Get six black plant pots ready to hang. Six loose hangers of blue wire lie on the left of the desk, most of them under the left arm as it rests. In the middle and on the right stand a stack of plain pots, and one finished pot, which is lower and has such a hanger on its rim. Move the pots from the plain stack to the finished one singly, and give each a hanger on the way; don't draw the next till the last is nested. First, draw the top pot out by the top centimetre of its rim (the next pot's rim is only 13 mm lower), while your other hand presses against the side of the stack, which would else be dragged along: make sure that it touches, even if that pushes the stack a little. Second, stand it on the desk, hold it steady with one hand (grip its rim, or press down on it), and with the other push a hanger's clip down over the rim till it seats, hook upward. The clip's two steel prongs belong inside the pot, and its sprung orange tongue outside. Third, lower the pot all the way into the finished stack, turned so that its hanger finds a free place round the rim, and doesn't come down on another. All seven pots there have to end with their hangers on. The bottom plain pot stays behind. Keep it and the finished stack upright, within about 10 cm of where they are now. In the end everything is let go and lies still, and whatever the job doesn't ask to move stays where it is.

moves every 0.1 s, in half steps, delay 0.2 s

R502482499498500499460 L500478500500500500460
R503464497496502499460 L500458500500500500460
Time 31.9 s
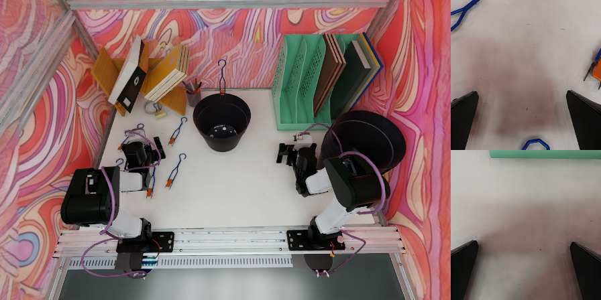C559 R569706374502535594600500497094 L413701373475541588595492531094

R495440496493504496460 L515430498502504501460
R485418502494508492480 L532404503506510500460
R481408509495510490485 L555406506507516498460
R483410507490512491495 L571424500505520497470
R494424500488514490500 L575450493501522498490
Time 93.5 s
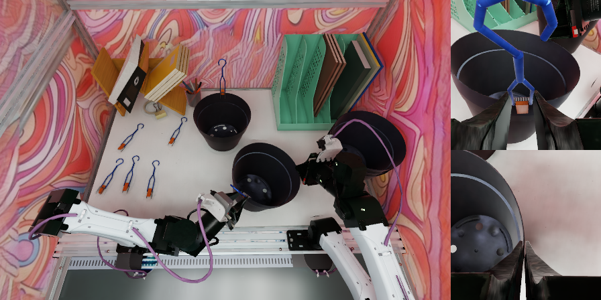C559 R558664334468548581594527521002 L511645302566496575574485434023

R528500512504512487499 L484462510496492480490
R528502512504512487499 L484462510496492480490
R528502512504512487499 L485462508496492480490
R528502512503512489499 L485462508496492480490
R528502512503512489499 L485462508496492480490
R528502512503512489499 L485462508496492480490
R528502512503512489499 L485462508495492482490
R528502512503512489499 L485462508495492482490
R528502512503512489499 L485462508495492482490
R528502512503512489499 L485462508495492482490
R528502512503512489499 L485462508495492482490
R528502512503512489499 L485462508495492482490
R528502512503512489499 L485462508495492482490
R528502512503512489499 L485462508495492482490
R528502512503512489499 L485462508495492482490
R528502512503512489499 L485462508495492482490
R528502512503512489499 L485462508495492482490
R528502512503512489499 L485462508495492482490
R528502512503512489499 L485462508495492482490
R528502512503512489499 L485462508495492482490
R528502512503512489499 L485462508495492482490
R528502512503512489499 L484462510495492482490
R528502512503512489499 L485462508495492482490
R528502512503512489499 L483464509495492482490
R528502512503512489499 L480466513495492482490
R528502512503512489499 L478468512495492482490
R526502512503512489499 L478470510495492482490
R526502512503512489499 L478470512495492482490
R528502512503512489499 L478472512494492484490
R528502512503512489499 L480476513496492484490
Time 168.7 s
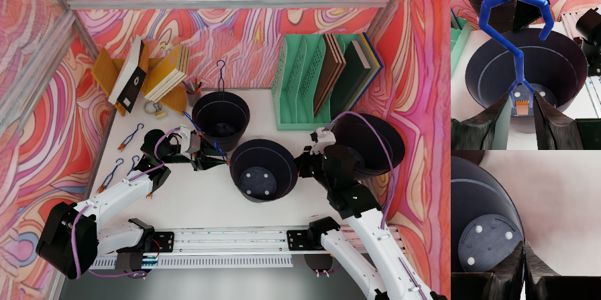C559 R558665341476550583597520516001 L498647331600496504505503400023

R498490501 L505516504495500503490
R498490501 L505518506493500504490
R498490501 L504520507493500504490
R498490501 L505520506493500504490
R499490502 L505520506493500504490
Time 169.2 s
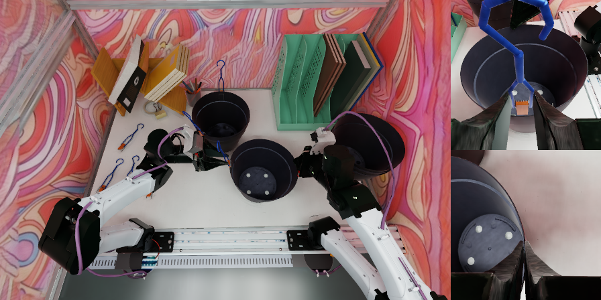C559 R558665341476550583597520516001 L499650331600498504504500400023

R499490502 L505522506493500504490
R499490502 L507526504490500505490
R498490501 L507532506488500507490
R496488501506498502500 L505540504485500508490
R493488502506496502500 L504550501480500511490
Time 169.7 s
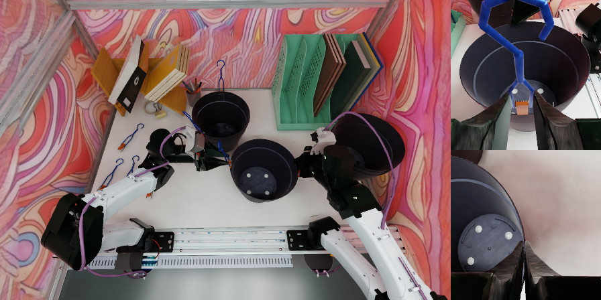C559 R558665341477550583597520514002 L499651332600498504504500400023

R493488502508496502500 L503570497473500515490
R493486502508494502500 L500588492465500519490
R491486503508494502500 L501588490463500520490
R491484503508494502500 L498602485458500523490
R489484503508494502500 L497612482455500526490
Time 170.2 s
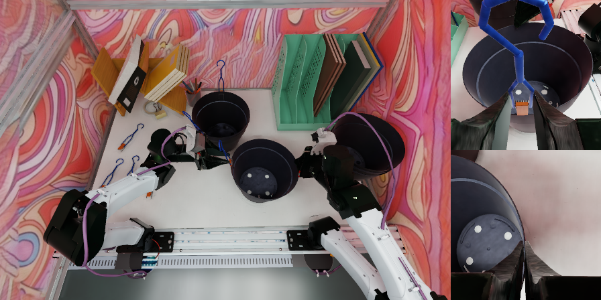C559 R559665341479551583597520513002 L500651333600497503503501400023

R491484503508494502500 L496620478452500527490
R491484503508494502500 L495626475450500529490
R491484503508494502500 L495632475447500530490
R491484503508494502500 L493636475445500532490
R491484503508494502500 L493640473444500533490
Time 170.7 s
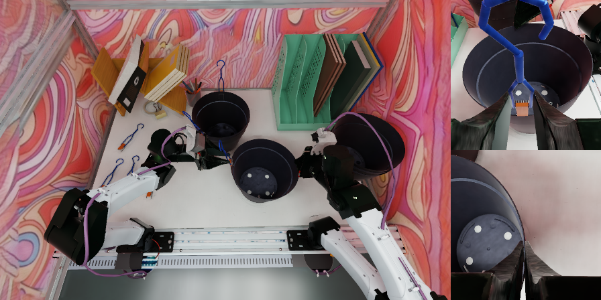C559 R559665341479551583597520513002 L500651333600496503503502400023

R491484503508494502500 L493642469442502533490
R491484503508494502500 L493640469442502533490
R491486503508494502500 L493640469442500533490
R491486503508494502500 L492640471442500535490
R491486503508494502500 L492640471442500535490
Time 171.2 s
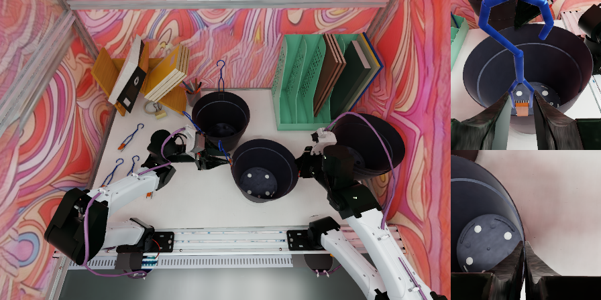C559 R559665341479551583597520513002 L500651333600496503503502400023

R491486503508494502500 L492640471442500535490
R491488503507494504500 L492640471442500535490
R491488503505496504500 L490640470442500535490
R491490503505496504500 L490640470442500535490
R491490503505496504500 L490640470442500535490
R491488503505496504500 L490640470442500535490
R491488503505496504500 L490640470442500535490
R491488503505496504500 L490640470442500535490
R493488504505496504500 L490640470442500535490
R493488504505496504500 L500500500500500500490
R491488503505496504500
R491488503505496504500 L500506500
R493490504505496504500 L499512502495500503490
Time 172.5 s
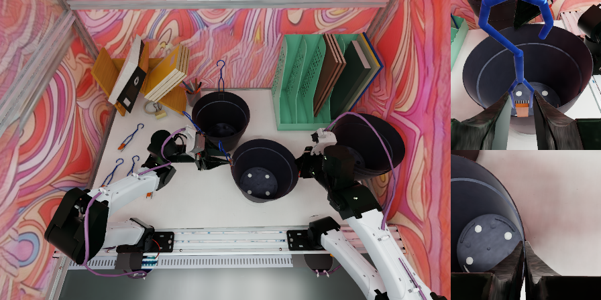C559 R559665341478550584597519514002 L500651333600496503503502400023

R492490506505498506500 L501512504495498503490
R492492506503498505500 L501512504495498503490
R492492506503498505500 L500512506495496503490
R492492506503498505500 L500512506495496503490
R492492506503498505500 L501510504
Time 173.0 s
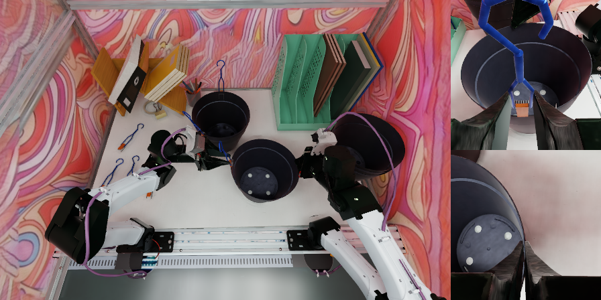C559 R559664340478549584597518515002 L500651332600496501501502400023

R492492506503498505500 L499504502499498502490
R492492506503498505500 L499500502500498500490
R492492506503498505500
R493494504
R493494504 L501502504
R495494503 L501502504
R495496503 L500502506
R495496503 L500502506
R495496503 L500502506
R496498501 L501502504
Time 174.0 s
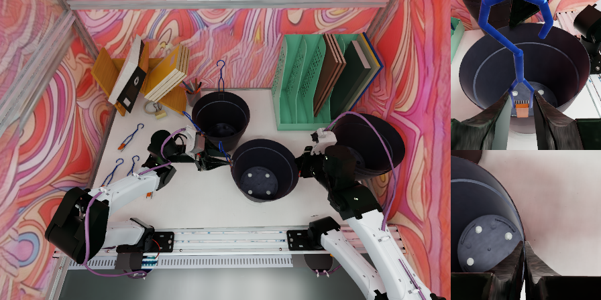C559 R558664341477549584597518516002 L500651332600496501501502400023

R496498501 L500502506
R496498501 L501502504
R496498501 L501502504
R496498501 L500502506
R496498501 L500502506
R496498501 L501502504
R496498501 L501502504
R496498499 L500502506
L500502506
L500502506
L500502506
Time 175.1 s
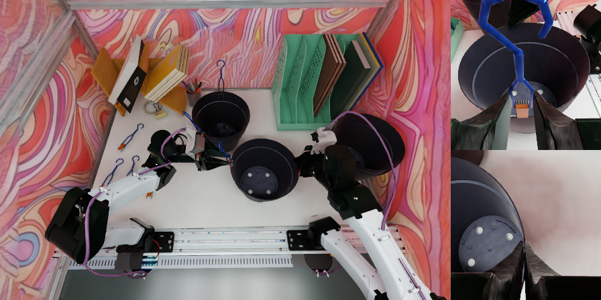C559 R558664341477548584597519516001 L500651332600496501501502400023

L500502506
L501502504
L501502504
L501502504
L501502504
L501502504
L501502504
L501502504
L499502504
L499502504
L499502504
L499502504
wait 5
L496492501502498499490
L492484500505496497490
L486478498507496496490
L480472498510494495490
L478474498510494495490
L478478496509496497490
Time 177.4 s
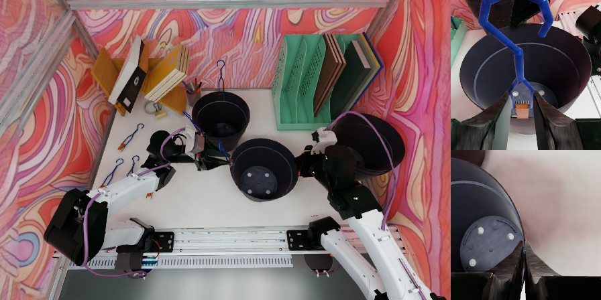C559 R558663341476548584597521516002 L500650332600495503503502400023

R506502502 L484484497509498497490
R522502509502510492500 L487490496507500498490
R528502510503514490500 L489496497
R528502510503514490500 L489494495
R530502511503514490500 L491492495
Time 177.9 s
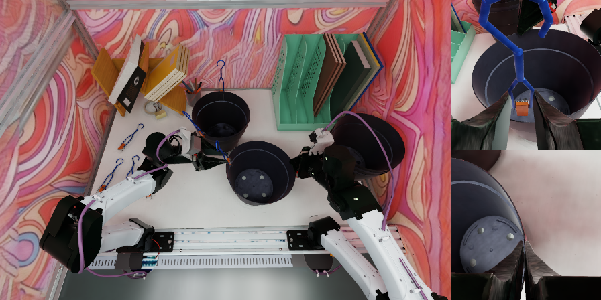C559 R554663340468548582594525522001 L498648332600493506506505400023

R530502511503514490500 L491490495
R530502511503514490500 L491490495
R528502510503514490500 L492490493
R528502510503514490500 L491490495
R530502511503514490500 L492490493
R530502511503516490500 L492490493
R530502511503516490500 L492492493
R530502511503514490500 L492490493
R532502512503516489500 L492492493
R532502512503516489500 L492490493
R530502511503514489500 L492490493
R532502512503516489500 L492490493
R532502512503516489500 L492490493
R532502512503516489500 L490492493
R532502512503516489500 L492492493
R532502512503516490500 L494494492
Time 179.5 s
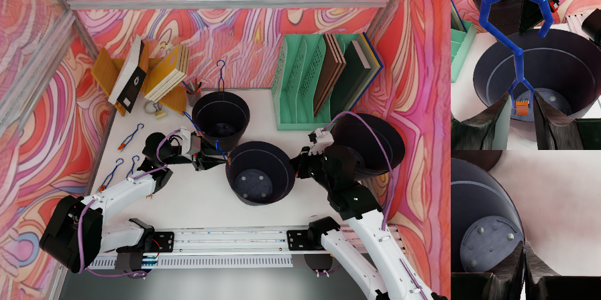C559 R554663340468548582594525522002 L498648333600493507507505400023

R530502511503514490500 L496496493
R530502511503514490500 L497496491
R526502510503512490500 L497496491
R526502510503512490500 L497496491
R526502510503514490500 L497496491
R528502510503514490500 L497496491
R536502513503518489500 L497494491
R544502515504522487500 L497490491
R544502515505522485500 L496492493
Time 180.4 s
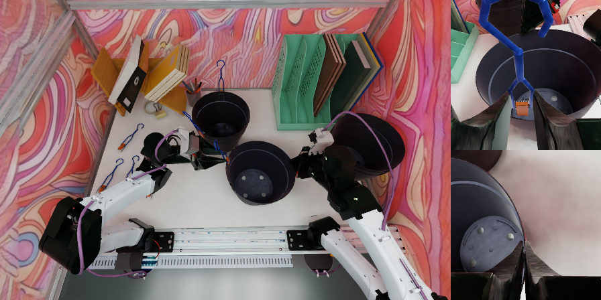C559 R554663340468548582594525522002 L497647332600493507507507400023

R542502514504522487500 L497492495502502499490
R540502514504520487500 L497492497
R534502512503518489500 L499494498
R531502509503514490500 L499494498
R527502508503512490500 L499496498
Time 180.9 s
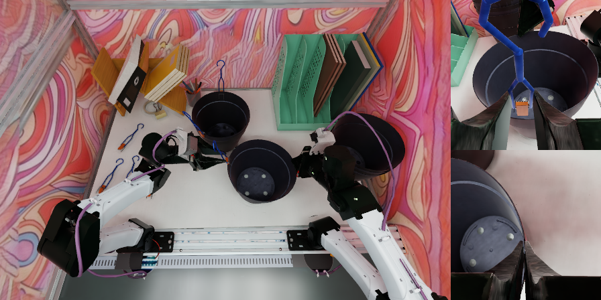C559 R556663340473548584596523518002 L497646331600492505506508401023

R525502507502512492500
R521504506500510492500
R519504506500508492500
R517506505500508494500
R517506505500506494500
R515506505500506494500
R515506505502506494500
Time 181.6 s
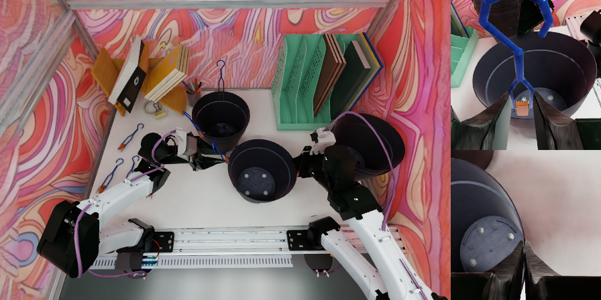C559 R556663340472548584596523519002 L496646331600492505506509401023

R517506507500506494500
R519506508500508492500
R521508508500508492500
R521508508500510492500
R522508509500510492500
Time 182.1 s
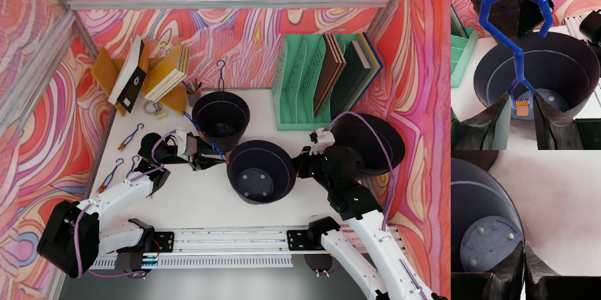C559 R555663340470547583595524521002 L496646331600492505505509401023

R522508509500510492500
R522508509500510492500
R522508509500510492500
R522508509500510492500
R522508509500510492500
R522508509500510492500
R522508509500510492500
R522508509500510492500
R519508508500508492500
R513506504500506494500
R510506503500504494500
R508506502
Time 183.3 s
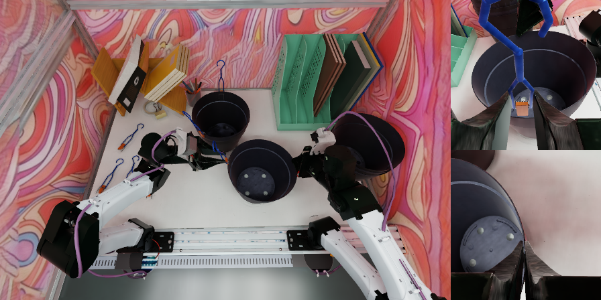C559 R556663340472547584596523519002 L496646331600492505505508400023

R508508502
R508506502
R506506502
R506506502
R506506502
R506506502
R506506502
R506506502
R504506501
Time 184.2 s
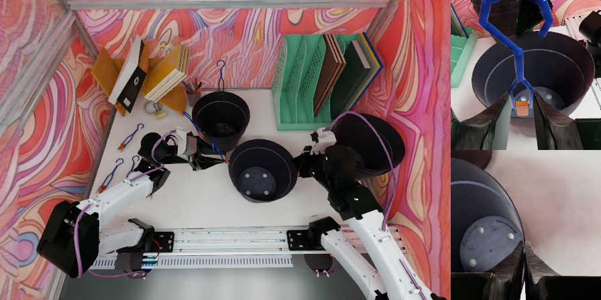C559 R557663341474548584596522518002 L496646331600492505505508400023

R502506501
R500504500
R500504500
R500504500
R500504500
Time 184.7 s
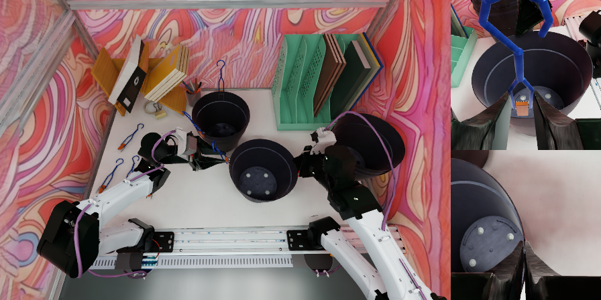C559 R557663341475548584596521517002 L496646331600492505505508400023

hold
R500506500 L501502502498500501490
R500508500 L501502504494498505490
R500508500 L502504507492498506490
R501510498 L502508507489498507490
R501510498 L501510504492498506490
R501510498 L501512504494498505490
R499510498 L501510504
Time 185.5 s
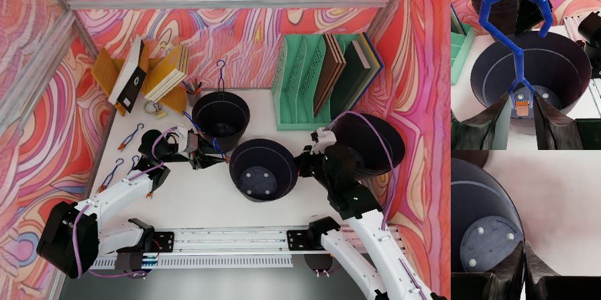C559 R557663341475548584596520517002 L497645332600494505505504400023

R499510498 L501506504
R501510498 L501504504
R501510498 L501502504
R501510498 L501502504
R499510498 L501502504
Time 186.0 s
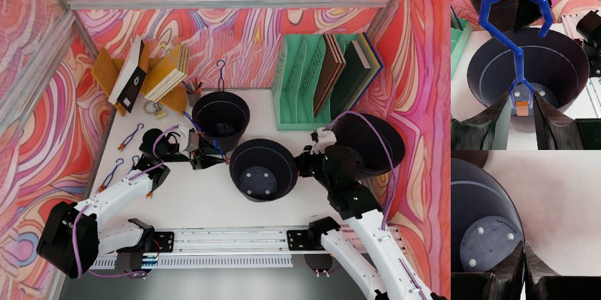C559 R557663341475548584596520517002 L497646332600496505505502400023

R499510498 L501502504
R499510498 L501502504
R501510498 L501502504
R501510498 L501502504
R501510498 L501502504
R499510498
R499510498
R501510498
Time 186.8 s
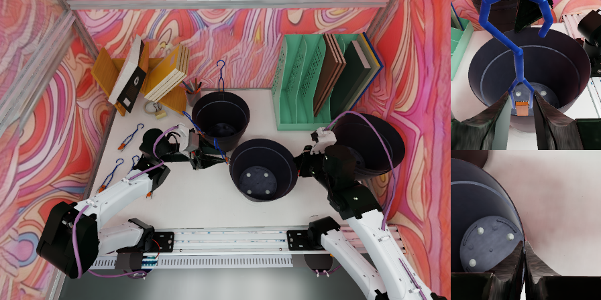C559 R557663341475547584596520517002 L497646332600496506506503400023

R501510498
R501510498
R499510498
R501510498
R501510498
R501512498
R499510498
R499510498
R501510498
R501510498
R501510498
R499510498 L501506496
R501510498 L502508492498502501490
R501510498 L503510490
R501510498 L503514490495502503490
R501508498 L502516492
R501508498 L504518495495502503490
R501508498 L506522495495502503490
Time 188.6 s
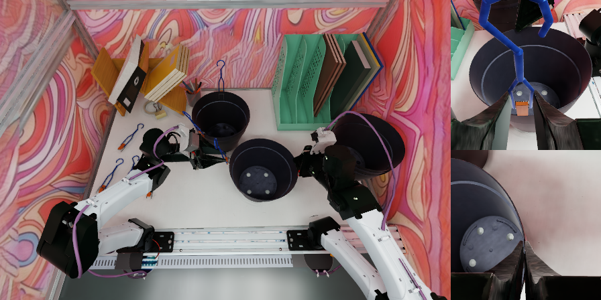C559 R557663341475547584596520517002 L497646332600496506506503400023

R501508498 L506526495493502504490
R499508498 L506526495493502504490
R499506498 L506526493493504504490
R499506498 L508528494493504504490
R501506498 L509530492493504504490
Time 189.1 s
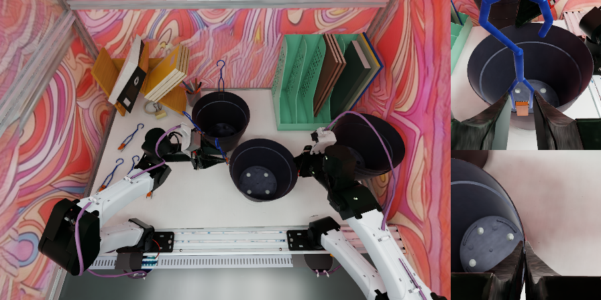C559 R557663341475547584596520517002 L497649333600498506506500400023

R501506498 L509530492493504504490
R501506498 L509532492490504505490
R499506498 L511532493490504505490
R499506498 L510532495490504505490
R499506498 L508536494490504505490
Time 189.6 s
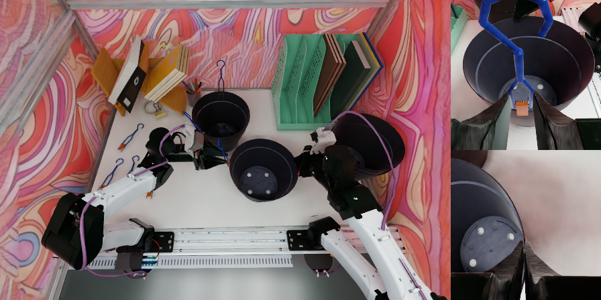C559 R557663341475547584596520518002 L498652334600500505505496400023

R501506498 L504536493490502505490
R499504498 L504556487483502509490
R497504497 L501574484475502513490
R497504497 L501574482475502513490
R497504497 L499586477470502516490
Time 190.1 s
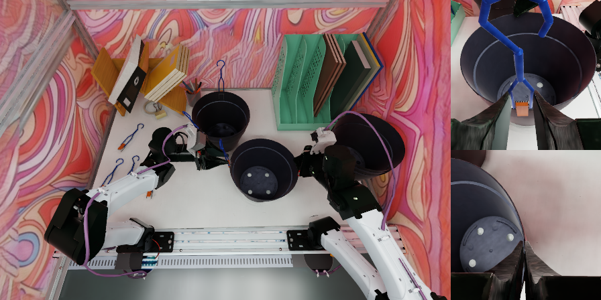C559 R558663341476548585597519517002 L499654335600500505505495400023

R497504497 L497594474465502519490
R497504497 L496600472463502520490
R497504497 L495606469460502522490
R497504497 L493600469463502520490
R497504497 L491600466463502520490
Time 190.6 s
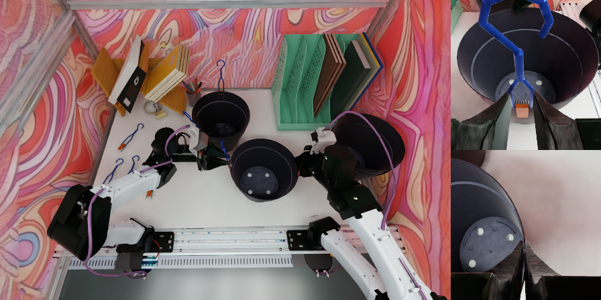C559 R558663341476548585597519517002 L500657335600502505505492400023

R499504498 L490604464460502522490
R499504498 L491610462458502523490
R497504497 L489614461455502524490
R497504497 L489614461455502524490
R497504497 L489614461455502524490
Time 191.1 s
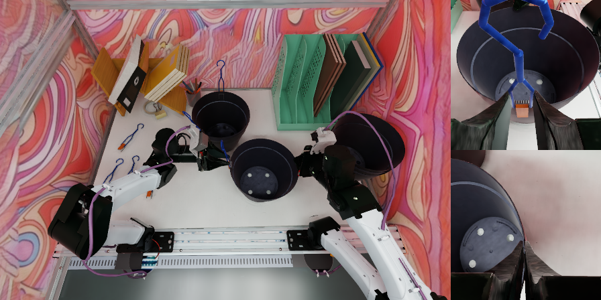C559 R558663341476548585597519516002 L500657335600502505505493400023

R499504498 L489614459455504524490
R499504498 L489614459455504524490
R499504498 L489614459455504524490
R497504497 L489614459453504526490
R497502497 L489614459453504526490
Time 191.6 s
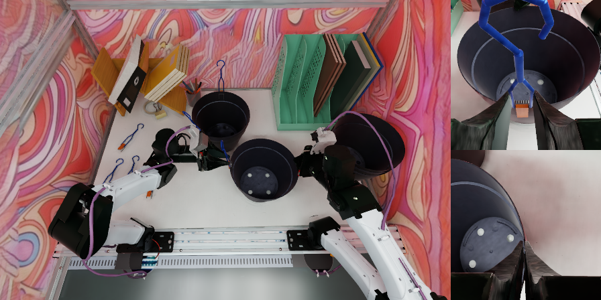C559 R558663341476548585597519516002 L500657335600502505505494400023

R497502497 L489614459453504526490
R497504497 L489614459453504526490
R497502497 L489614459453504526490
R497504497 L489614459453504526490
R499502498 L489614459453504526490
R497502497 L489614459453504526490
R497502497 L489614459453504526490
R497504497 L489614459453504526490
R499504498 L489614459453504526490
R499502498 L489614459453504526490
R499502498 L489614459453504526490
R497502497 L489614459453504526490
R497502497 L489614459453504526490
R497502497 L489614459453504526490
R497502497 L489614459453504526490
R497502497 L489614459453504526490
R497504497 L489614459453504526490
R497504497 L489614459453504526490
R497504497 L489614459453504526490
R497502497 L489614459453504526490
R497504497 L489614459453504526490
R497502497 L493584469465502519490
R497504497 L494556479478502512490
R497502497 L496556480478502512490
R497502497 L497528489490502505490
R497502497 L501500498500500500490
R497502497 L500500500
R497502497 L501500498500500500526
R497504497 L501502498500500500526
R499504498 L503502497500500500524
hold
L501502496
hold
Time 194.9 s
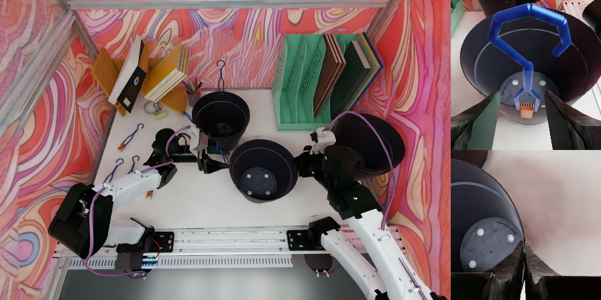C559 R557664341474548584596520518002 L500657336600502506506494400048

R504502499 L501502496
R504502499 L485498495500496500500
L466496496498488499500
R504502501 L443492495498478501500
R504502501 L423490492498472501500
R504488499 L411498492495466503500
R502472499 L406510499490464505500
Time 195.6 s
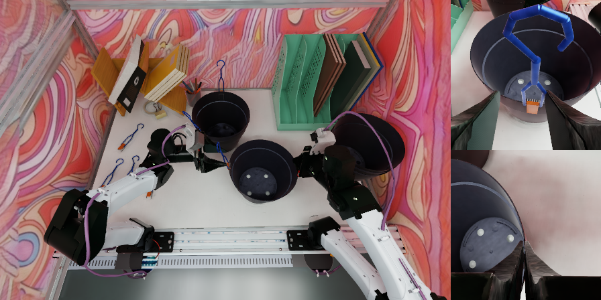C559 R557664341474548584596521518001 L494654336599501514514495401048

R502470499 L427524501488472507500
R502448501502502501500 L430538512482474511500
R501434502 L429548521479474515500
R499428502501500502500 L424550525478474517500
R497420503 L422542529480474517500
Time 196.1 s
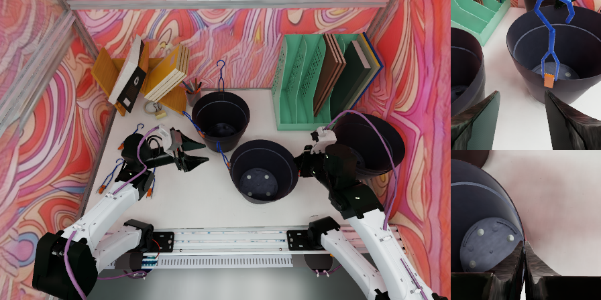C559 R557660340474549583596520518001 L479651340593503535536494407048

R495418503499496502500 L426530530485478516500
R493416502499494502500 L425522536487478517500
R496438501 L450520521490488512500
R495434503499492502500 L450528521488490513500
R494428507498490501500 L448532522485490514500
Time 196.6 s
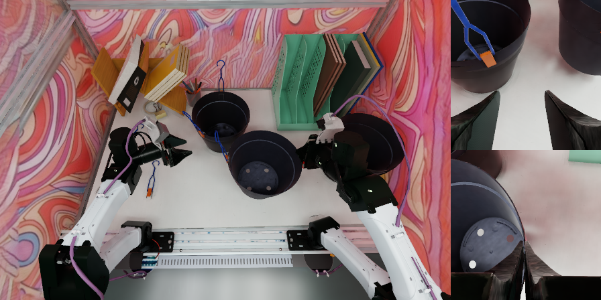C559 R555646342471547583595522520001 L463655349583516553555490417048

R490406512499488502500 L430530533485486516500
R491422510501490502500 L448522522488490511500
R487428509501488502500 L451526519488492511500
R487430509499486502500 L449528518488490513500
R487410517501484502500 L432524532487486515500
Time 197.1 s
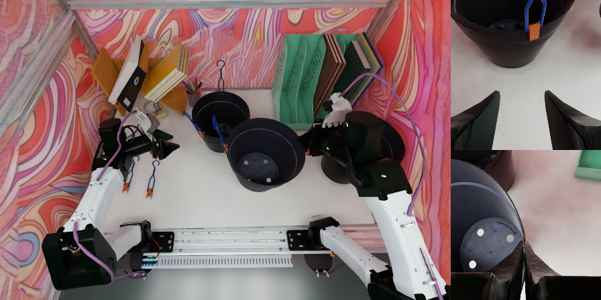C559 R554634344466547581594525525001 L453660356576527559564489424048

R489424516503488503500 L447520524490490512500
R486432519503488503500 L448522520488490511500
R483438522501488502500 L446524519486492512500
R481418530505486504500 L433524530485488514500
R486424527510490503500 L443520523488490511500
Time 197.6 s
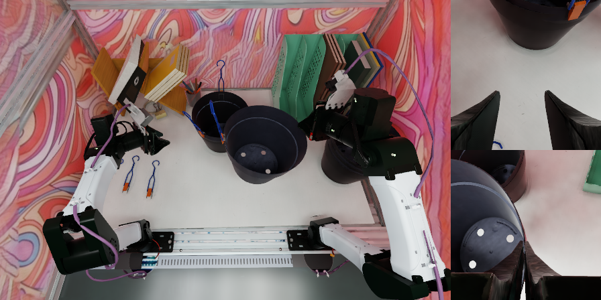C559 R551622350459547578591527531001 L441663362567537564572489431048

R483438535510490503500 L444524519488492511500
R479448542508492500500 L445524517486492511500
R474442559510492501500 L433522528486490512500
R478448552510494501500 L446520521488492511500
R476454553513494500500 L444522519486492511500
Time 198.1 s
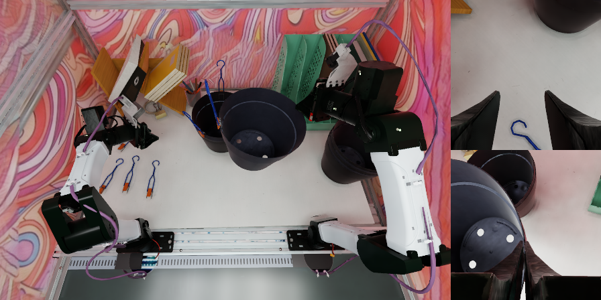C559 R547610359455542579589528536002 L428666370557548567579490439048

R469452555515494500500 L442522518486492512500
R459442567519494499500 L429522527486490512500
R468450557518496501500 L444522519488492511500
R469456562519498499500 L443526516486492511500
R470456566521500500500 L441526516484490510500
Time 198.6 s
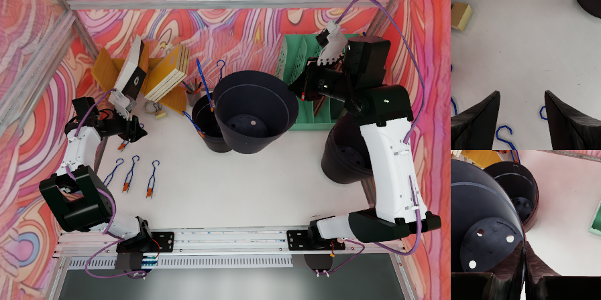C559 R541606371451540578587527541002 L414669377547557567584493446048

R460446578525498501500 L427524526484488512500
R469452562523500501500 L445522517487492509500
R470462560520500502500 L447526516487492509500
R466466557520500502500 L445530515487492509500
R458460563524500503500 L434530524486490511500
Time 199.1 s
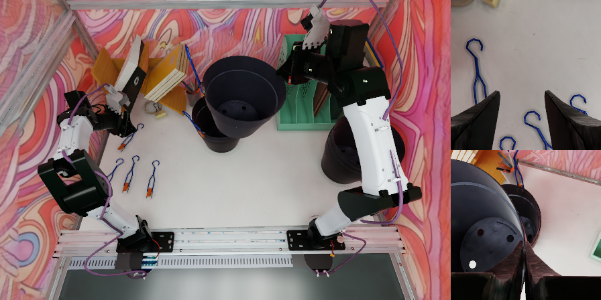C559 R535605383450537578586525544002 L403674382538566565588496453048

R453474567522498502500 L426542526486488511500
R454488563518498501500 L431550521484488510500
R464488552516500501500 L445546515487492509500
R472488540517500499500 L459544511489494507500
R477484527517500499500 L471538506493496504500
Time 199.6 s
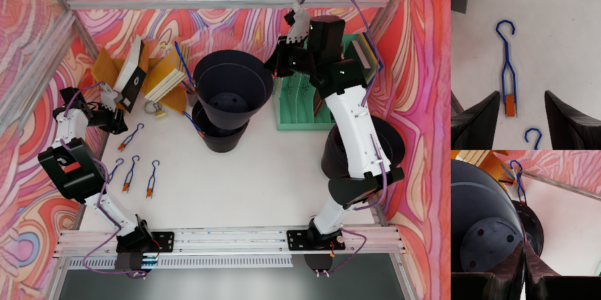C559 R526608394447534578585524547002 L389681389527574562592499461048

R484482520517500499500 L478534504
R486492519513500500500 L481530507498498501500
R491500516509502498500 L485518508
R494504515505502497500 L491514510
R494502513505502497500 L493512508506502502500
